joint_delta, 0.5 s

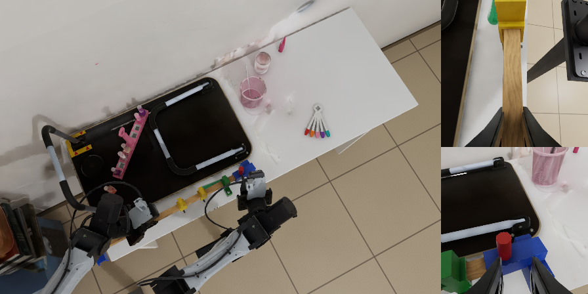R joints -82 39 23 -40 -54 -48, 157 -391 128, 85 -21 -49, -26 -96 -4, 27. L joints -48 89 57 -29 31 27, 176 -76 113, -10 -65 -75, -98 -5 17, 16. Camera 15 -224 1249, 23 -12 -97, -45 -89 0

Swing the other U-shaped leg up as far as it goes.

R671478612436606622499 L500500500499500502484
